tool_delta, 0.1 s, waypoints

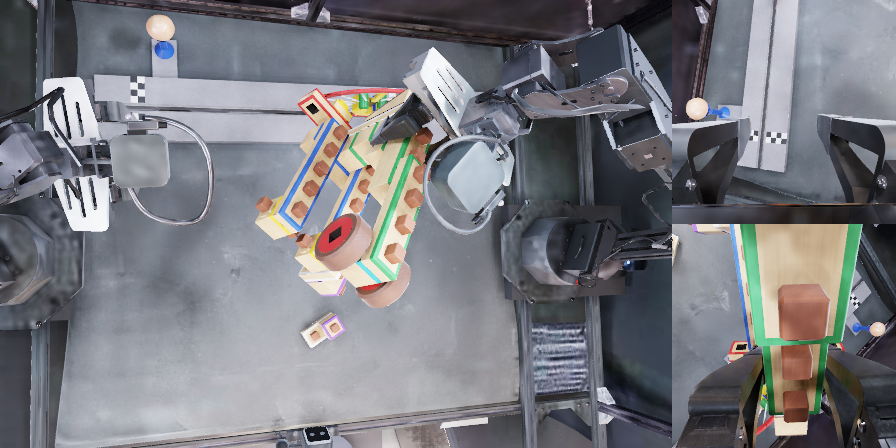R 203 504 119, -48 86 -17, -74 -30 60, 31. L -76 622 133, 50 81 31, 13 28 -95, 50. Camera 870, 27 96 7, 96 -27 0

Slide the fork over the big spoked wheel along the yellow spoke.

R492502474497513535469 L500501500500499500501
